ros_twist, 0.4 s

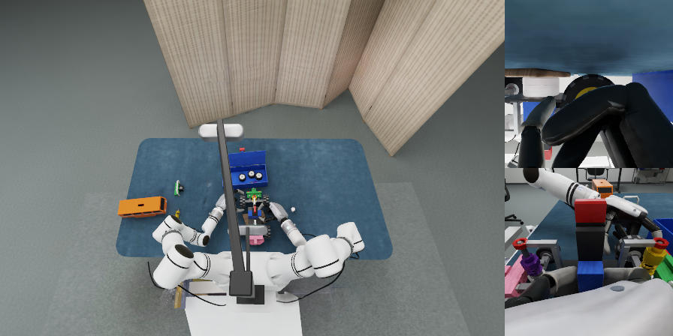R 285 -45 83, -1 94 -35, 100 1 -1, 29, tips -1 94 125, -16 120 152, -14 79 81, -30 80 71, -46 83 61. L 368 49 43, 2 -95 -30, 100 2 -1, 85, tips 4 70 141, 16 148 150, 18 80 81, 34 81 71, 54 79 71. Camera -100 -13 1288, 48 0 -88, -2 -100 -1

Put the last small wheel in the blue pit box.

right_twist: {linear: {x: 0.000, y: 0.000, z: 0.000}, angular: {x: 0.00, y: 0.00, z: 0.00}}
right_gripper: {position: 0.000}
right_thumb: {thumb_x: 0.000, thumb_y: 0.000, thumb_z: 0.000}
right_index: {index_x: 0.000, index_y: 0.000, index_z: 0.000}
right_middle: {middle_x: 0.000, middle_y: 0.000, middle_z: 0.000}
right_ring: {ring_x: 0.000, ring_y: 0.000, ring_z: 0.000}
right_little: {little_x: 0.000, little_y: 0.000, little_z: 0.000}
left_twist: {linear: {x: -0.083, y: 0.090, z: 0.012}, angular: {x: 0.07, y: 0.01, z: 0.00}}
left_gripper: {position: 0.091}
left_thumb: {thumb_x: 0.000, thumb_y: 0.000, thumb_z: 0.000}
left_index: {index_x: 0.000, index_y: 0.000, index_z: 0.000}
left_middle: {middle_x: 0.000, middle_y: 0.000, middle_z: 0.000}
left_ring: {ring_x: 0.000, ring_y: 0.000, ring_z: 0.000}
left_little: {little_x: 0.000, little_y: 0.000, little_z: 0.000}
